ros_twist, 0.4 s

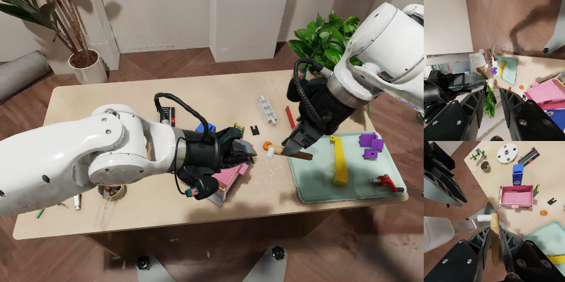R 365 -158 330, -12 41 -90, 82 -47 -32, 14. L 343 -64 348, 20 -81 -56, -2 56 -83, 23. Camera 83 16 816, 53 -2 -85, -5 -100 0

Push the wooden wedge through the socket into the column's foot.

right_twist: {linear: {x: -0.009, y: 0.013, z: 0.018}, angular: {x: -0.02, y: 0.04, z: -0.03}}
right_gripper: {position: 0.000}
left_twist: {linear: {x: -0.003, y: -0.019, z: 0.010}, angular: {x: 0.00, y: 0.07, z: 0.07}}
left_gripper: {position: 0.023}
